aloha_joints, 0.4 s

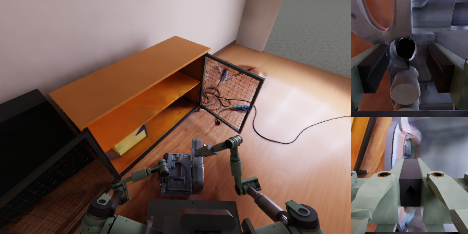R joints 144 -99 -82 -88 25 113 37, 507 -43 375, 24 49 -84, -3 -86 -51, 0. L joints 48 84 -35 -82 -41 93 -67, 413 205 100, 0 0 -100, -4 -100 0, 43. Camera -97 78 1455, 67 3 -74, 3 -100 -1
[0.842, 1.474, -0.612, -1.435, -0.711, 1.619, -1.161, 0.56, 2.512, -1.721, -1.429, -1.534, 0.440, 1.973, 0.640, 0.00]

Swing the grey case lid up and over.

[0.842, 1.474, -0.612, -1.435, -0.711, 1.619, -1.161, 0.55, 2.541, -1.717, -1.495, -1.498, 0.461, 1.943, 0.700, 0.00]
